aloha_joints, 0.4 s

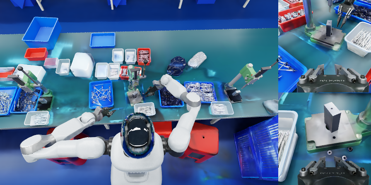R joints 5 60 -70 53 37 3 -61, 551 -95 32, -9 59 -80, 99 15 0, 21. L joints -41 5 117 -129 -63 15 1, 370 186 137, 53 -53 -67, -71 -71 0, 27. Camera -143 11 1407, 47 -3 -88, -3 -100 2
[-0.712, 0.081, 2.037, -2.249, -1.092, 0.269, 0.014, 0.26, 0.092, 1.052, -1.228, 0.930, 0.638, 0.060, -1.072, 0.21]

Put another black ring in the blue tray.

[-0.712, 0.081, 2.037, -2.249, -1.092, 0.269, 0.014, 0.28, 0.089, 1.058, -1.225, 0.933, 0.638, 0.057, -1.065, 0.22]
